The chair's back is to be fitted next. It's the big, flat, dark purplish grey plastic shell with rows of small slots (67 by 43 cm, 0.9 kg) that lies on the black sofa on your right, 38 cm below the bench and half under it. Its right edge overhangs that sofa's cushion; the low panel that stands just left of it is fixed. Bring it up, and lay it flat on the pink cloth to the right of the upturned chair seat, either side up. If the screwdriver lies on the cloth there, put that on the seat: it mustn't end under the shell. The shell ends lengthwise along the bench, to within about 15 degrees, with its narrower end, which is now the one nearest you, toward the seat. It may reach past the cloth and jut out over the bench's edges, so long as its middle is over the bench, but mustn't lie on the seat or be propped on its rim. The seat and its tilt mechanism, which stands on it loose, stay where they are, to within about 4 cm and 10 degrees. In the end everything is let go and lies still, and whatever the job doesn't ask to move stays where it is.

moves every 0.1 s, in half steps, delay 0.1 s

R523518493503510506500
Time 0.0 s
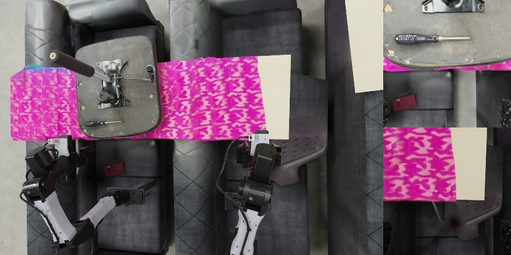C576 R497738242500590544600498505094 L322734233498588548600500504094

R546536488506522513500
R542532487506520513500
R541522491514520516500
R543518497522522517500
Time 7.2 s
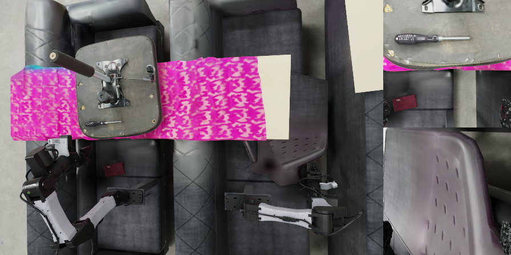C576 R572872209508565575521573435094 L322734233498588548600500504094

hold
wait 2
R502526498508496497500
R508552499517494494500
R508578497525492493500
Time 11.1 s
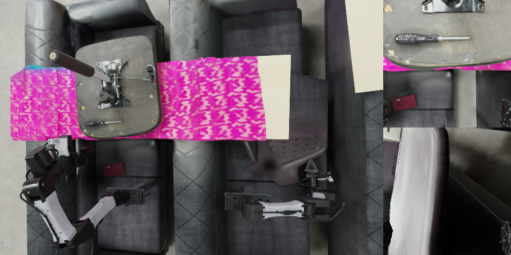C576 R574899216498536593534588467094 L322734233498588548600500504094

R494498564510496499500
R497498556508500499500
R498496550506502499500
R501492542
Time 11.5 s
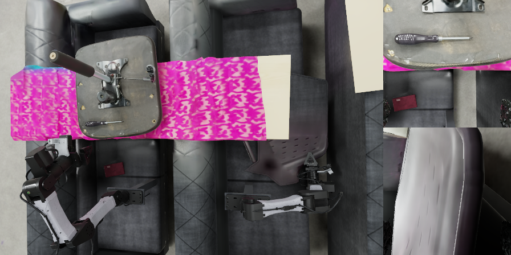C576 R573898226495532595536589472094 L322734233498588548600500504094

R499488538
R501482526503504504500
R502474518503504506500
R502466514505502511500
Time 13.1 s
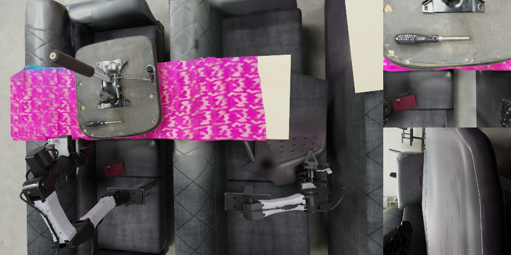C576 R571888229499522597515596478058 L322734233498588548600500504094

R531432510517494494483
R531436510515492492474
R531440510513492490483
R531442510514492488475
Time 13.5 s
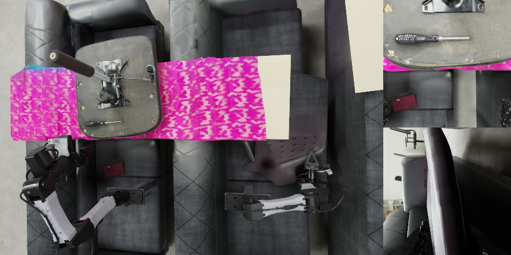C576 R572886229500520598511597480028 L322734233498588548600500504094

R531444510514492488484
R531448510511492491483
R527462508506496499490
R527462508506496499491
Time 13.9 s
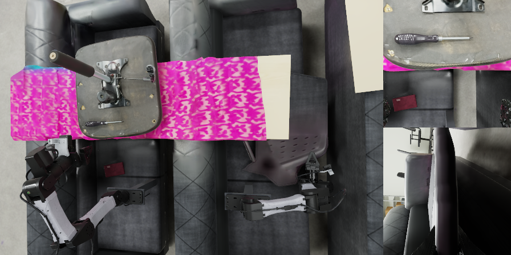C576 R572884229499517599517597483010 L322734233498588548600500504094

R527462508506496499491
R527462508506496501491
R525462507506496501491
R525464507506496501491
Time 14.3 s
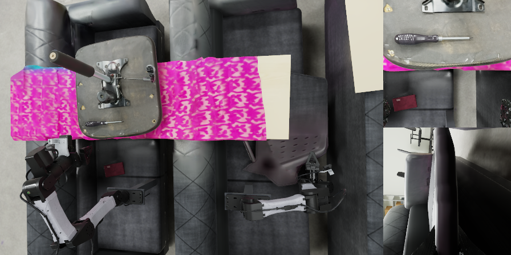C576 R572884229499517599518597483010 L322734233498588548600500504094

R525464507506496501491
R523466507
R518474504
R510484501
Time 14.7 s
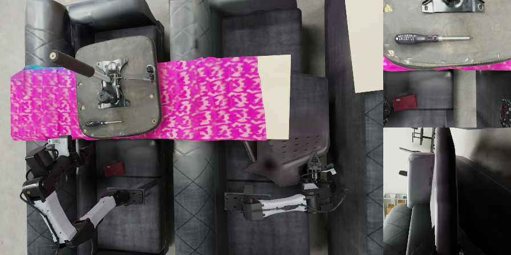C576 R574881230497516599518597485010 L322734233498588548600500504094

R502494498
hold
hold
hold
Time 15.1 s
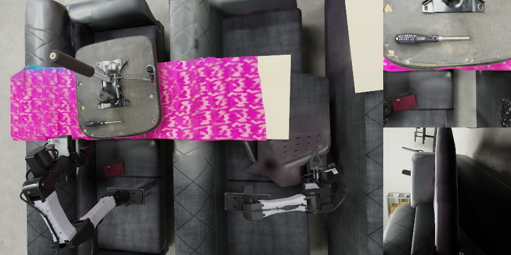C576 R575879231496514599516598486010 L322734233498588548600500504094

hold
R500468502502500488491
R501432506503498480491
R505396511504494472491
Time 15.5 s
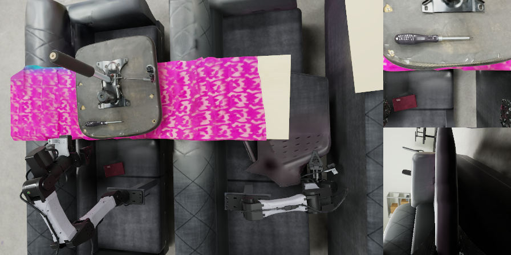C576 R574877230496514599516598486010 L322734233498588548600500504094

R516374516505492462491
R519362525508488455491
R512354534512482453491
R496354546516476456491
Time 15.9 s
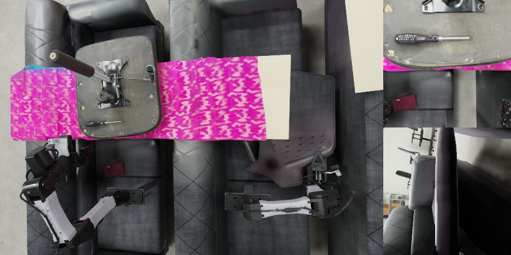C576 R577862232500518598527595482010 L322734233498588548600500504094

R479356552517472462491
R468358558516468468491
R466356560516468470491
R470354559516468468491
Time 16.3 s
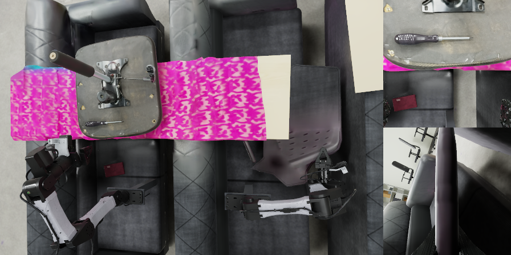C576 R576844238498517598543589485010 L322734233498588548600500504094

R477352556516470466491
R479350552516472466491
R479352552516472466491
R479354552514474468491
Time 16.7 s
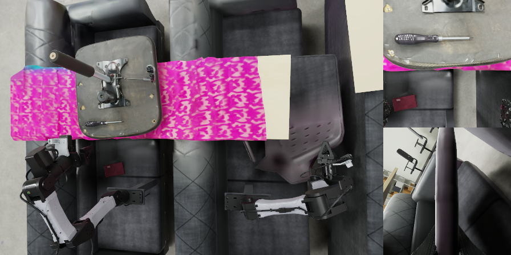C576 R574824246491515598555583492010 L322734233498588548600500504094

R480358550512474471491
R493362541511476475491
R510366534509480477491
R529368522509484479491
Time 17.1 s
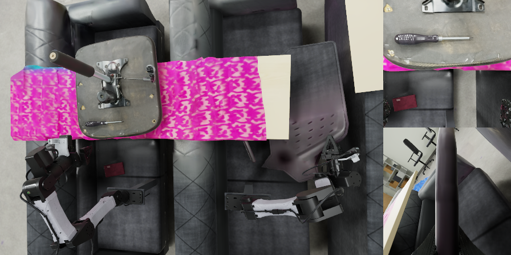C576 R573805253485514598564577499010 L322734233498588548600500504094

R550364518507486477491
R562356516509488475491
R567350515509488477491
R567352509510492481491
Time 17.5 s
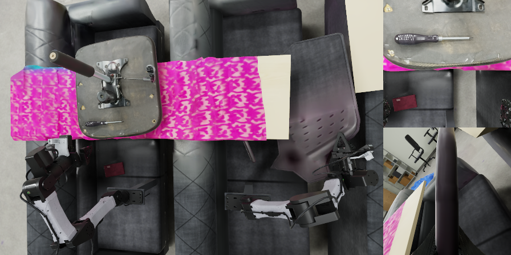C576 R580790257483515597569573501010 L322734233498588548600500504094

R570356501510494487491
R573354497511496489491
R577348498511496489491
R577344500514498488491
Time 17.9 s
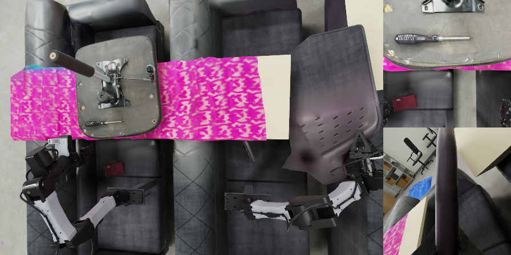C576 R593775258486515598570571499010 L322734233498588548600500504094

R575352499511498491491
R565374498510500501491
R557394499509502509491
R542418501510508519491
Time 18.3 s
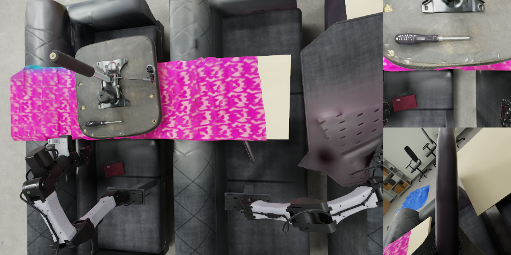C576 R605752258490512599575567500010 L322734233498588548600500504094

R534428502511512528491
R530422506511516526491
R531408506512522520491
R520408505512526516491
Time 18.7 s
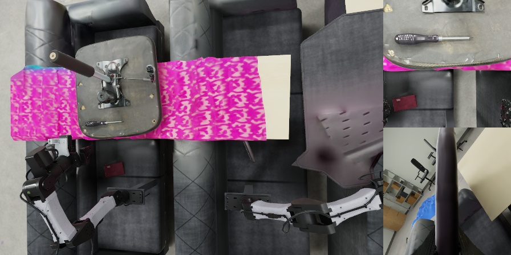C576 R608745258492508599559580498010 L322734233498588548600500504094

R506406503512530514491
R480410501512532514491
R459400503513530510491
R442396509516526502491
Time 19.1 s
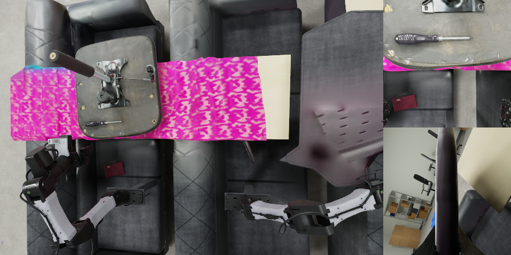C576 R608748257501509600538592491010 L322734233498588548600500504094

R434394514516524498491
R432410513517520492491
R436426510518518488491
R457430507516516482491
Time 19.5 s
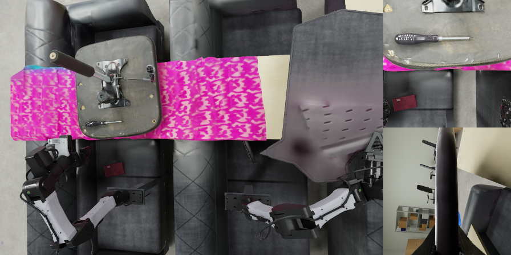C576 R595749258507512599520597487010 L322734233498588548600500504094

R463436505517516478491
R465436506517518476491
R463434503518518472491
R459432507518516472491
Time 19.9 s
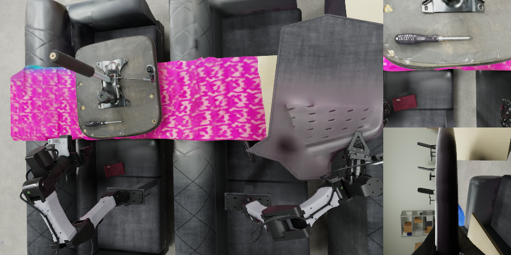C576 R584757258509516598509598484010 L322734233498588548600500504094

R456432511520512470491
R460428513520510470491
R464432516520510468491
R465434518520510466491
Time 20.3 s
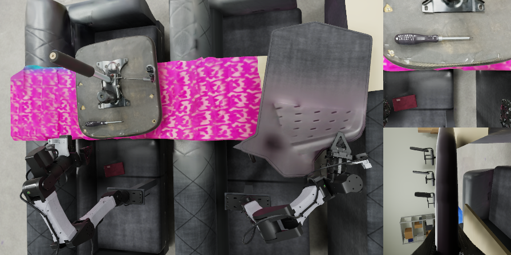C576 R572766257511521597501598479010 L322734233498588548600500504094

R476430517523510465491
R479434520523510463491
R477448521520508468491
R481454522520508470491
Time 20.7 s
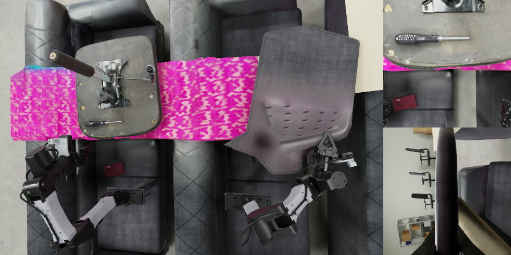C576 R564771258513523597501597477010 L322734233498588548600500504094

R479472524515508478491
R479488524512508483491
R489484521512508485491
R496496518509508489491
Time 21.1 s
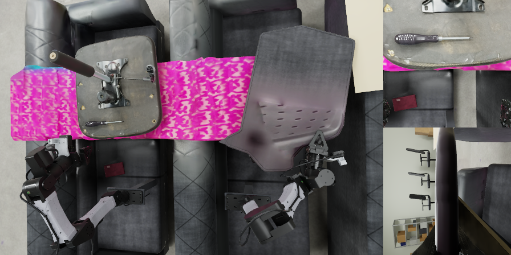C576 R557774259515522596506597477010 L322734233498588548600500504094

R502508516505508493491
R508512515505508495491
R514516516503510494491
R526502515507512489491
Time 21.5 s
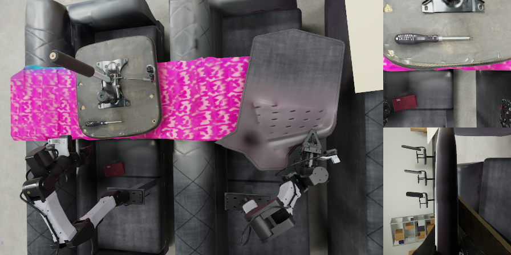C576 R553778259513525596503597475010 L322734233498588548600500504094

R526502515506512485491
R524506515504512482491
R523510513502512482491
R525508513502512482491
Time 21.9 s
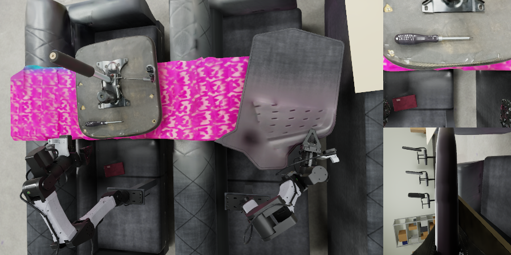C576 R553780260513524596501597476010 L322734233498588548600500504094

R525512511502512484491
R523518511500512486491
R523520511500512486491
R523518509498512486491
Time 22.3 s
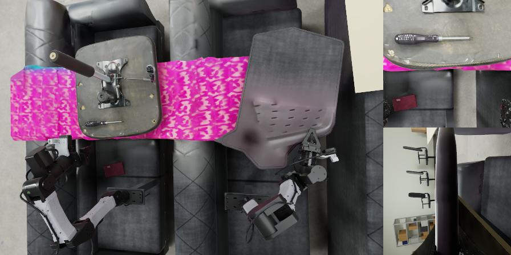C576 R553780261513523596502597476010 L322734233498588548600500504094

R523516509498512486491
R523516507498512486491
R523516507498512486491
R523516507498512486491
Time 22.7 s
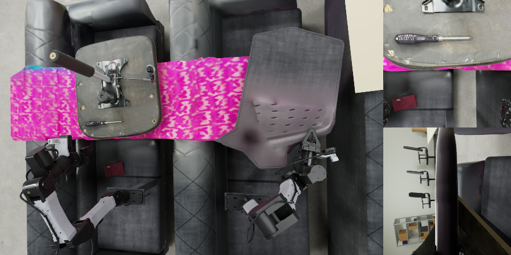C576 R552780261513523596502597477010 L322734233498588548600500504094

R524514505498512488491
R524510501497512490491
R523506497497512492491
R521504497497512494491
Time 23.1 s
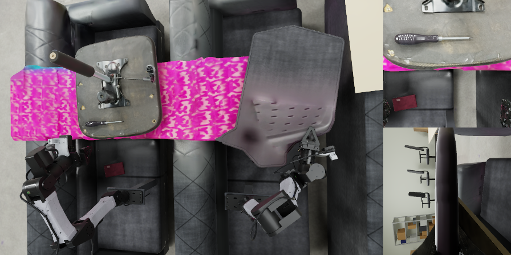C576 R552782262513522597505597477010 L322734233498588548600500504094

R521504495497512496491
R521504493497512496491
R521504493496510498491
R517504494498508500491
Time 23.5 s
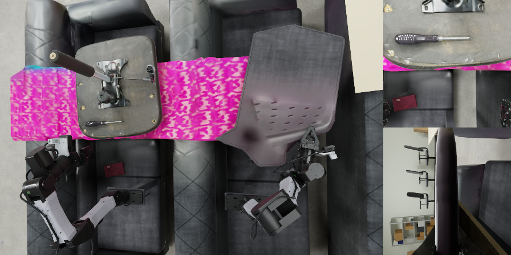C576 R552782263514522597508597477010 L322734233498588548600500504094

R515502494498508500491
R515502494498508500491
R513502496498508500491
R513502496498508500491
R513502496498508500491
R513502496498506500491
R511500495
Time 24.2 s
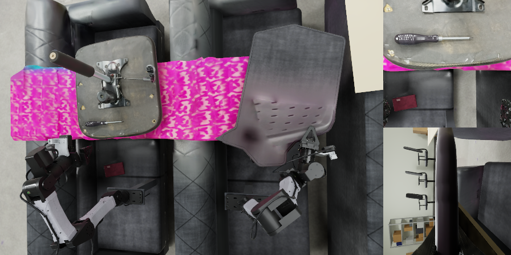C576 R553782263515523596508597476010 L322734233498588548600500504094

R511500495
R508498497
R506498497
R504496499
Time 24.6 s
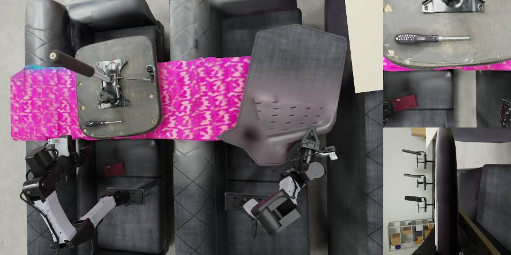C576 R554783263517524596507597475010 L322734233498588548600500504094

R504494499
R502494498
R502494498
R502494500
R500494502
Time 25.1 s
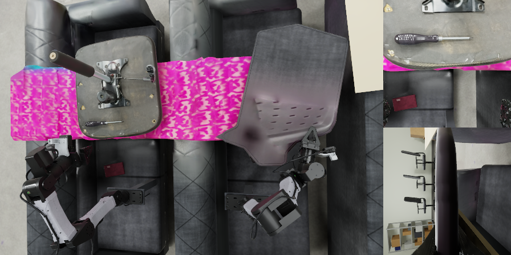C576 R554783262518524595506596474010 L322734233498588548600500504094

R498492504
R498492504
R498492504
R469494508504500499508
R442496511504502501500
R414500513504504501500
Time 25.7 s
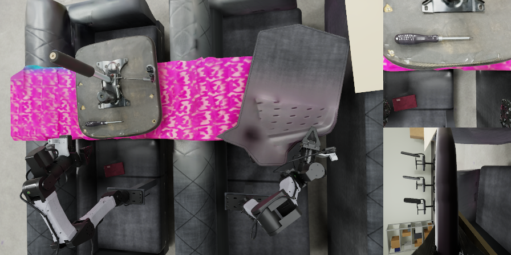C576 R554784262519525595506596473010 L322734233498588548600500504094

R395492515508504501500
R407478520512496498500
R398482523512492500500
R388484524512488502500
